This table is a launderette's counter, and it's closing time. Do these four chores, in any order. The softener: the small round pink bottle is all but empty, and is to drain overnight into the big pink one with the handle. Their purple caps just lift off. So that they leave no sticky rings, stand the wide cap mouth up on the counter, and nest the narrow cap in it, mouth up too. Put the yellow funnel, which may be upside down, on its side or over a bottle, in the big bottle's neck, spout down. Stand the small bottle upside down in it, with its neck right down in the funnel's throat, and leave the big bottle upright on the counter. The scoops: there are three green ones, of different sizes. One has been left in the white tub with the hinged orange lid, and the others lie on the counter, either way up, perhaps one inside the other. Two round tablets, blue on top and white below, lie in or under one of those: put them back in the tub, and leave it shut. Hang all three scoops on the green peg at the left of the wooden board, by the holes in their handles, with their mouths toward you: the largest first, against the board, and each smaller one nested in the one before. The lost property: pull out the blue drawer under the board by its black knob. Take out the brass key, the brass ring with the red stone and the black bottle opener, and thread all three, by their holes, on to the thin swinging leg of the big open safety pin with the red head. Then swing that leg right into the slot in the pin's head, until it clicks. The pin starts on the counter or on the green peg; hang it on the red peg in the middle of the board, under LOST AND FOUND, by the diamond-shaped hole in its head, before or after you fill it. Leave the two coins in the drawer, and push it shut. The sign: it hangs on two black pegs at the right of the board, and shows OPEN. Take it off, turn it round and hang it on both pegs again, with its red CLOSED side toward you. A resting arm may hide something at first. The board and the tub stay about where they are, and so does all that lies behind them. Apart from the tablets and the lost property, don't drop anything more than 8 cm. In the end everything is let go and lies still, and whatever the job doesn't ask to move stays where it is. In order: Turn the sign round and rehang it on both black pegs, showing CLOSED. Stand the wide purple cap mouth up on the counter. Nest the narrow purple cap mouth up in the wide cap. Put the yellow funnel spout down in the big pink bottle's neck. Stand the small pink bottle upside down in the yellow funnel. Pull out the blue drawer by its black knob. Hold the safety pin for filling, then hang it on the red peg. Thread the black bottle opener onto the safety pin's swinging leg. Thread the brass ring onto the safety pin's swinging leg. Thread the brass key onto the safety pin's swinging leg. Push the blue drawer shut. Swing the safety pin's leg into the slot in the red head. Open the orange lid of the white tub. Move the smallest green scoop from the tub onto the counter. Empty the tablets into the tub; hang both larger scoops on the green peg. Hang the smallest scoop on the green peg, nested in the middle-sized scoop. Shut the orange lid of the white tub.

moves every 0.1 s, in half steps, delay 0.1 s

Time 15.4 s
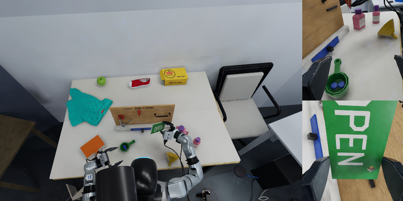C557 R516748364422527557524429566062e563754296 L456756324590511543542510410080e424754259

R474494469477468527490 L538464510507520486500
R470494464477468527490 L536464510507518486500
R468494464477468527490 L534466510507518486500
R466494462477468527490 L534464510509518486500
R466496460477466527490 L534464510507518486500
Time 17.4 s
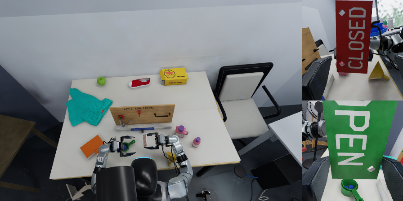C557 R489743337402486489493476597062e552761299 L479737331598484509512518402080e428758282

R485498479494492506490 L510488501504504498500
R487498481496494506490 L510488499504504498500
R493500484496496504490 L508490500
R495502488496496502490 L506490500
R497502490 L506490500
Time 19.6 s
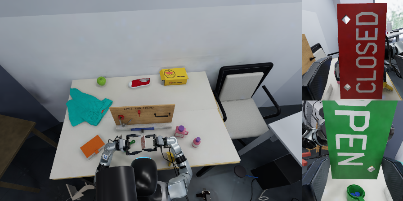C557 R487742334402483486490478597062e551762299 L488734332598481507511519402080e430759287

L518502503
L518502503
L514502503
L508502502
L504504504
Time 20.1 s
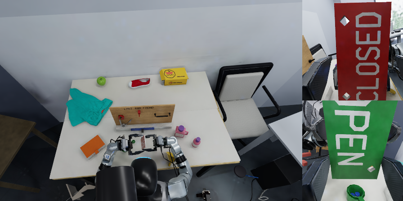C557 R487742334402483486490478597062e551762299 L491733332598481508511519403080e431759288

L502504504500498504472
L502504504500498504472
L500504504500498502484
L500504502502500502490
L500504502502500502490
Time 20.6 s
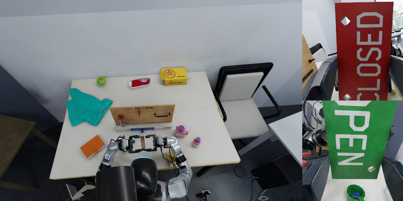C557 R487742334402483486490478597062e551762299 L492733332598482508511519403063e431759288

L500504502500498502490
L500504502
hold
hold
hold
R500498500500500502518
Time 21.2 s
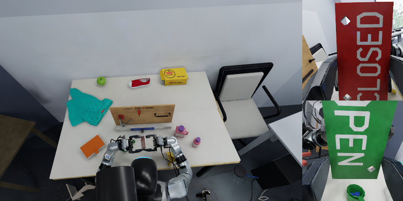C557 R487743334402484486490478597062e551762298 L492733332598482508511520403063e431759288

R500498500500500502518
R502498500502500500512 L498496498
L500492496
L500492498
L500492498
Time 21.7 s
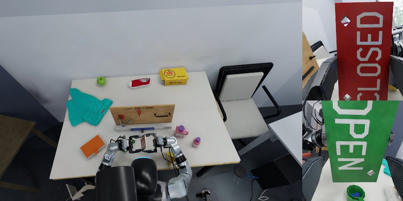C557 R487742334402483486490478597079e551762298 L492734332598484509512519403063e431759288

L500494498
R522504503 L490500501504500502490
R544508506 L482504505506496504490
R559512511 L495510520513486513490
R563514511 L514516531519478521490
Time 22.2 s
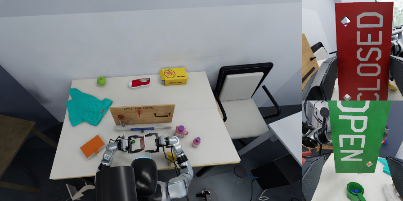C557 R493743334402484485489477597079e554761297 L490734333598484510513522403063e431759288

R569518520492512496500 L528520538522474529490
R575520528487524489500 L530520536524474529490
R553514521489520489500e541482478 L521516525515482521490
R551514523489522489476e539478478 L521516527515482521490
R559516525489526487476 L524516531519478525490
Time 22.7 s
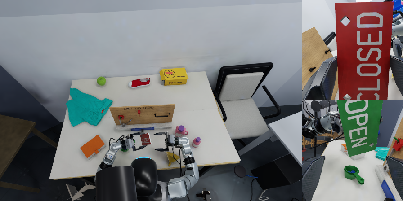C557 R506746339400490498499483599069e561758294 L495737340597498525523538411063e431757291

R547516521488522491487 L519514525515482521490
R553514525489524489500 L519516525517480521490
R562518529487528487500 L522516531519478523490
R555516525489524489500 L519512525517482519490
R557514525489526489500 L519514527517482521490
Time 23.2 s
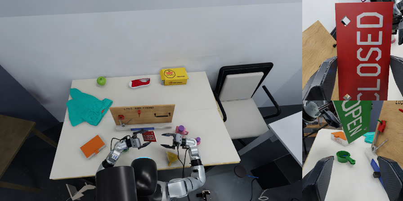C557 R518750343401500515515490598056e567753290 L500739345592509538528553420063e432756295

R566518530487530487500 L520514533519478523490
R557516523489524487500 L517510527517482519490
R559516525489526489500 L517512527517480519490
R568520530487530485500 L520512533521476523490
R559518525489526487500 L517508527517480519490
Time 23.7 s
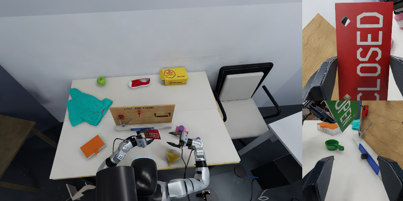C557 R530753348406511532532495595056e570750287 L505742350584517551529566431063e435754299

R561518525489526487500 L514510529517480519490
R571524528487530483500 L516510533521476521490
R561522523489526485500 L514504529519480519490
R565522524487528485500 L512510531519478521490
R575524526485532483500 L516508537521476523490
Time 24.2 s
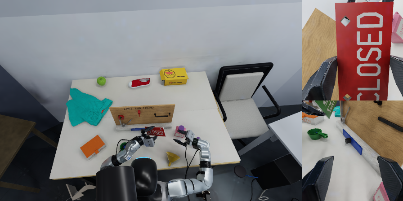C557 R540756353414521546546499589056e573746286 L509745355574522563527577442063e441752305

R565522522489526485500 L512504531519480517490
R567524522489526485500 L506508534519476519490
R575524526487530481500 L512506539523474521490
R563518521489526483500 L510500533521480517490
R551526529487524485500 L508504536521476521490
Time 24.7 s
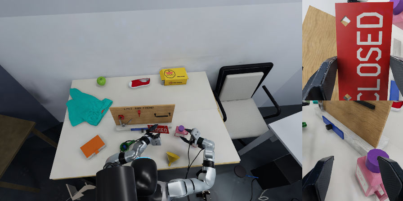C557 R553760358426534558562500579056e574744287 L515747361562524575521587455063e449750310

R544534540487526485500 L512504539525474523490
R536530532489522487500 L520500545531470528490
R525526511492514492500 L513504547531468528490
R516514501496506496500 L513502549533466528490
R514508499498504496500 L511500547531468528490
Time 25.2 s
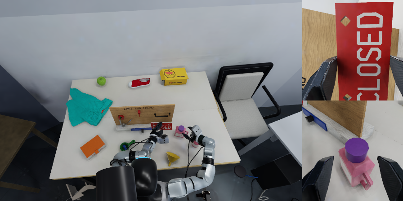C557 R557763363434541563569500572056e573743290 L520751368544522587510595471063e460747314

R514508499 L504494536525476519490
R512504499 L494492534517484513490
R510504499 L492488532514492507490
R506502500 L498486528512496505490
R504500500 L503486524510498503490
